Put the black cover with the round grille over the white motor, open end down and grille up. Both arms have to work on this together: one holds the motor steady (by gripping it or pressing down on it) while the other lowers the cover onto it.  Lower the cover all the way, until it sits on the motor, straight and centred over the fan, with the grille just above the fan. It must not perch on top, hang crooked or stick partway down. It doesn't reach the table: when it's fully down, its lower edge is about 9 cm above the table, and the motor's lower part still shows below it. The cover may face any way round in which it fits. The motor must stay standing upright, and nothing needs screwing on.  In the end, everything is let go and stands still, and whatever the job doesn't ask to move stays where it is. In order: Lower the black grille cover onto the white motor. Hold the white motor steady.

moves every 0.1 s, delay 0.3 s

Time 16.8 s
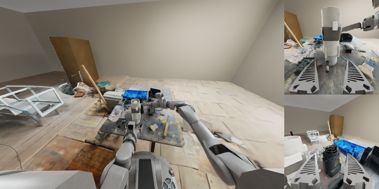C531 R508617419426530561564501577119e576600282 L488643372506538592600499494119e450601215 E500530

hold
hold
hold
hold
R489505509 L501505510
R478509518 L501511520
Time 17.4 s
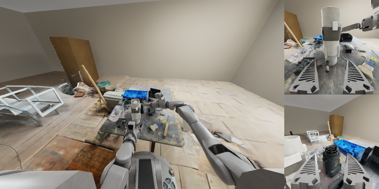C531 R508617419427530561564500577119e575599283 L488643372506538592600499494119e450602216 E500530

R482505515 L501507517
R483503517 L501506518
R481506519 L502509519
R481504516 L501508517
R486502513 L501506516
R488503511 L501506516
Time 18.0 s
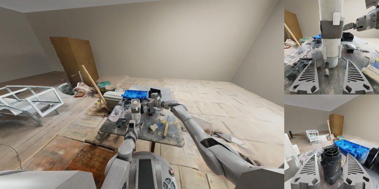C531 R498622427427530561564500577119e569597289 L489648380506538592600499495119e451604223 E500530

R489503509 L502506515
R491501508 L501504513
R495500505 L500502508
R498499502500500500493 L501502506
R500500501500500499493 L501503505
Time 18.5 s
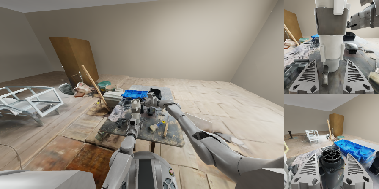C531 R492624431427530561564500577119e564593294 L489652387506538592600499494119e451606230 E500530

R500500500500500499486 L500502506
R501500500500500500486 L500502506
R501501500499500500486 L501502506
R501502500499500500486 L500502505
R501501500499500500486 L500501504
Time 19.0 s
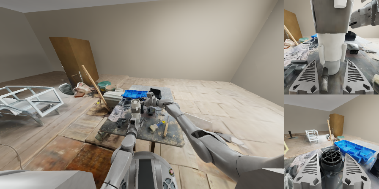C531 R491624432427530561564500577102e563593295 L489653390506538592600499494119e452607233 E500530

R500501499500500500486 L500501502501499500493
R500501499500500500493 L500500501501499500493
R500501500500500500493 L500500500500500501486e496500502
R500500500500500500493 L501500500500500501486e496500502
L500500500500500501486
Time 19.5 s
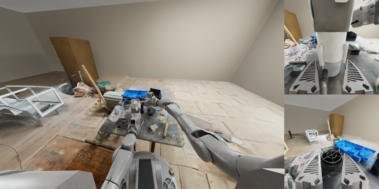C531 R492624432427530561564500577093e563592295 L489654392505537593600499495114e452607234 E500530

L500500500500500500486
L501500500500500500486
L501500500500500500486
L500500500500500500486
L501500500500501500486
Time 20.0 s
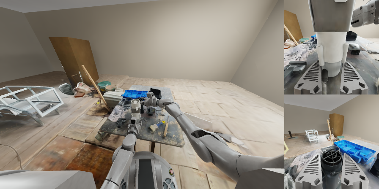C531 R492624432427530561564500577093e563592295 L489654392505537593600499495081e451607235 E500530

L501500500500500500493
L501500500500500500493
L501500500500500500493
hold
hold
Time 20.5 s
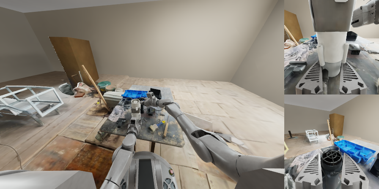C531 R492624432427530561564500577093e563592295 L489654392505537593600499495078e451607235 E500530

hold
R500484500
R500468500
R501451500
R502443500
R501438500501499501490
R501437499
R501437498501498500490
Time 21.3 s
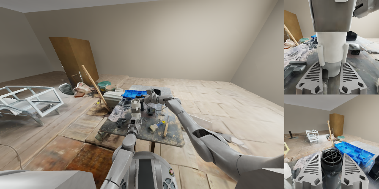C531 R491609431427531561564500577093e564591297 L489654392505537593600499495078e451607235 E500530

R500436497
R502436498501498500490
R501436498
R501435497501498501490
R500435494
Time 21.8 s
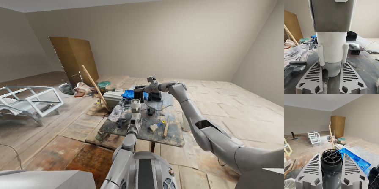C531 R491581429425531558561500579092e566585304 L489654392504537593600499495078e451607235 E500530

R498442481502498500490
R496449468502497500490
R495469463
R496484464501499501490
R495494463500499501490
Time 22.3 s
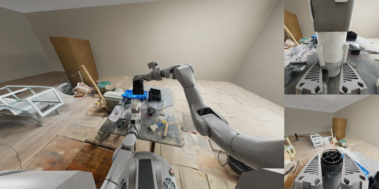C531 R490557423423531556559500581092e567577312 L489654392504537593600499495078e451607235 E500530

R497497478
R497498478500499500490
R497498471e520505495
R496498467500499500490
R504501479
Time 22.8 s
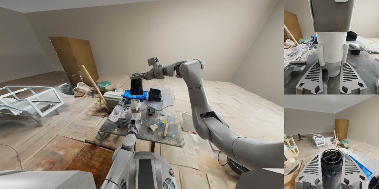C531 R488550406422530554557499582092e569579310 L489654392504537593600499495078e451607235 E500530

R506507484e520505492
R505510489
R501510489500500500490
R500507490
R501504494
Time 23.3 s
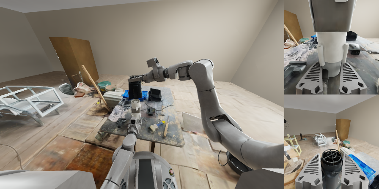C531 R486551395421530553555500583092e577581308 L489654392505537593600499495078e451607235 E500530

R502505498e515501495
R502505500e520500495
R503505503
R501505502
R499505501
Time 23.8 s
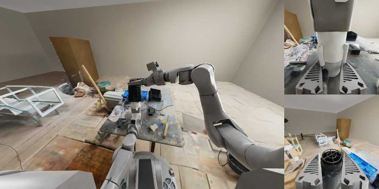C531 R486555391420531552555500584092e580583304 L489654392505537593600499495078e451607235 E500530

R499504501e517498496
R500502501e520495497
R504500504
R502497504
R499497501
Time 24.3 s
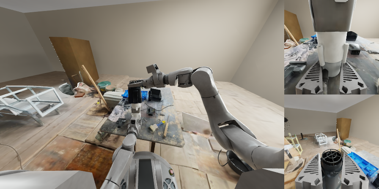C531 R485558391420531552555500584092e586584302 L489654392505537593600499495078e451607235 E500530

R499496501
R499496501
R499496501
R499497501
hold
hold
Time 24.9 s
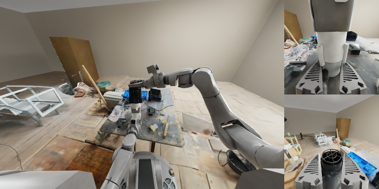C531 R486558391421531553555500583092e589583302 L489654392505537593600499495078e451607235 E500530

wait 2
R499504499
R499508499501499501490
R500514499e516503488
R501518499e517503488
R503521501
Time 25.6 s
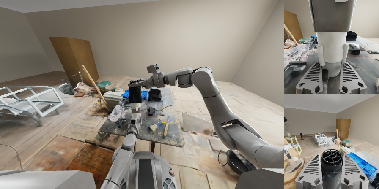C531 R486558392420529553555500584092e590583301 L489654392505537593600499495078e451607235 E500530

R503522501
R502523500
R501523499
R501523499
R501524499
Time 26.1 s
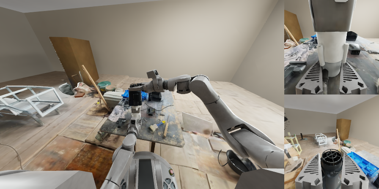C531 R486567391420529553555499584092e595586295 L489654392505537593600499495078e451607235 E500530

R501523500
R501523500
R501523499
R501523499
R501523499
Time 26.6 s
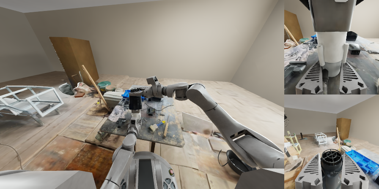C531 R486577392420529553555499584092e597589290 L489654392505537593600499495078e451607235 E500530

R500523499
R500523499
R501522499
R501520499
R501519499
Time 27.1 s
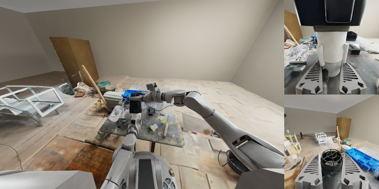C531 R486587392420529553555499584092e598591285 L489654392505537593600499495078e451607235 E500530

R501517499
R501516499
R501511499
R501510499
R501510499
